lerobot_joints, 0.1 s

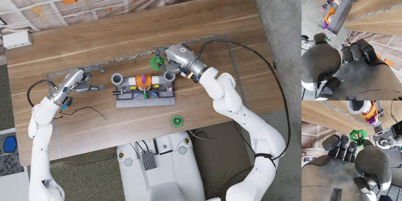R joints -18 -51 -25 -124 -7 -31 41, 604 -77 381, 13 56 -82, -99 9 -9, 13, tips -44 -147 236, -43 -169 235, -11 -127 172, 11 -127 167, 23 -134 139. L joints 16 56 43 -73 -32 -32 -32, 597 171 314, -15 -82 -55, 98 -19 1, 59, tips -80 131 220, -80 203 222, -32 148 127, -13 151 125, 2 166 111. Camera 290 20 1384, 16 -3 -99, -21 -98 0
{"right_j1.pos": -17.8, "right_j2.pos": -51.0, "right_j3.pos": -25.0, "right_j4.pos": -123.5, "right_j5.pos": -6.9, "right_j6.pos": -30.6, "right_j7.pos": 41.4, "right_grip.pos": 13, "right_thumb_x.pos": -43.6, "right_thumb_y.pos": -147.5, "right_thumb_z.pos": 235.6, "right_index_x.pos": -42.9, "right_index_y.pos": -169.3, "right_index_z.pos": 234.9, "right_middle_x.pos": -10.8, "right_middle_y.pos": -127.2, "right_middle_z.pos": 172.5, "right_ring_x.pos": 10.7, "right_ring_y.pos": -126.6, "right_ring_z.pos": 166.7, "right_little_x.pos": 22.8, "right_little_y.pos": -133.9, "right_little_z.pos": 139.4, "left_j1.pos": 16.3, "left_j2.pos": 56.3, "left_j3.pos": 42.5, "left_j4.pos": -73.2, "left_j5.pos": -32.1, "left_j6.pos": -32.1, "left_j7.pos": -32.0, "left_grip.pos": 63, "left_thumb_x.pos": -80.4, "left_thumb_y.pos": 130.6, "left_thumb_z.pos": 220.2, "left_index_x.pos": -79.6, "left_index_y.pos": 203.3, "left_index_z.pos": 221.6, "left_middle_x.pos": -32.0, "left_middle_y.pos": 147.9, "left_middle_z.pos": 127.4, "left_ring_x.pos": -13.1, "left_ring_y.pos": 150.7, "left_ring_z.pos": 125.4, "left_little_x.pos": 1.9, "left_little_y.pos": 165.8, "left_little_z.pos": 111.3}

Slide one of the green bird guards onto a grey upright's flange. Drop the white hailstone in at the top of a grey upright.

{"right_j1.pos": -14.9, "right_j2.pos": -46.5, "right_j3.pos": -30.7, "right_j4.pos": -124.0, "right_j5.pos": -10.7, "right_j6.pos": -34.0, "right_j7.pos": 40.2, "right_grip.pos": 0, "right_thumb_x.pos": -43.6, "right_thumb_y.pos": -147.5, "right_thumb_z.pos": 235.7, "right_index_x.pos": -42.9, "right_index_y.pos": -169.2, "right_index_z.pos": 234.9, "right_middle_x.pos": -10.8, "right_middle_y.pos": -127.2, "right_middle_z.pos": 172.5, "right_ring_x.pos": 10.7, "right_ring_y.pos": -126.6, "right_ring_z.pos": 166.7, "right_little_x.pos": 22.8, "right_little_y.pos": -133.9, "right_little_z.pos": 139.4, "left_j1.pos": 19.2, "left_j2.pos": 55.9, "left_j3.pos": 42.1, "left_j4.pos": -72.6, "left_j5.pos": -34.5, "left_j6.pos": -33.1, "left_j7.pos": -30.1, "left_grip.pos": 65, "left_thumb_x.pos": -80.2, "left_thumb_y.pos": 131.0, "left_thumb_z.pos": 220.2, "left_index_x.pos": -79.3, "left_index_y.pos": 202.7, "left_index_z.pos": 221.6, "left_middle_x.pos": -32.0, "left_middle_y.pos": 147.9, "left_middle_z.pos": 127.4, "left_ring_x.pos": -13.1, "left_ring_y.pos": 150.7, "left_ring_z.pos": 125.3, "left_little_x.pos": 1.9, "left_little_y.pos": 165.8, "left_little_z.pos": 111.3}
